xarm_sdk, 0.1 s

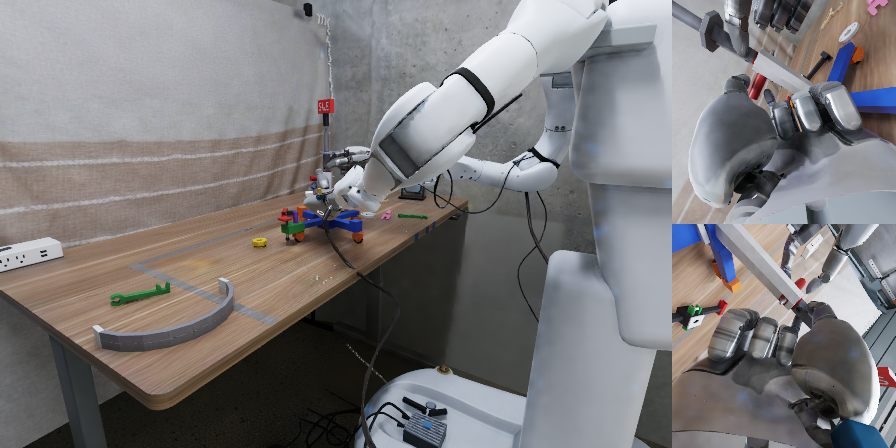R 565 18 211, 52 81 -29, -84 54 2, 14, tips -46 -150 231, -44 -171 231, -20 -142 134, 1 -143 131, 21 -149 123. L 578 48 173, 38 -84 39, 46 -20 -87, 28, tips -66 146 219, -65 183 219, -32 149 122, -11 151 120, 9 157 112. Camera -16 916 329, 50 -82 -27, -85 -52 0
right.set_servo_cartesian([564.8, 18.3, 211.0, 176.6, 73.3, -126.1])
right.set_gripper_position(128)
right.move_thumb(-45.6, -149.9, 231.0)
right.move_index(-44.0, -170.7, 230.7)
right.move_middle(-19.9, -142.3, 134.2)
right.move_ring(1.1, -142.9, 130.8)
right.move_little(20.9, -148.7, 123.5)
left.set_servo_cartesian([578.4, 48.2, 172.8, -65.5, 17.9, -147.4])
left.set_gripper_position(250)
left.move_thumb(-65.6, 146.3, 218.6)
left.move_index(-64.6, 183.4, 219.3)
left.move_middle(-31.6, 148.8, 122.2)
left.move_ring(-10.7, 150.6, 119.7)
left.move_little(9.0, 156.5, 112.4)

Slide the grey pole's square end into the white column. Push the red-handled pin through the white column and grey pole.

right.set_servo_cartesian([564.8, 18.3, 210.9, 176.6, 73.3, -126.0])
right.set_gripper_position(0)
right.move_index(-43.9, -170.4, 230.6)
left.set_servo_cartesian([580.9, 50.6, 173.3, -65.5, 18.1, -146.9])
left.set_gripper_position(267)
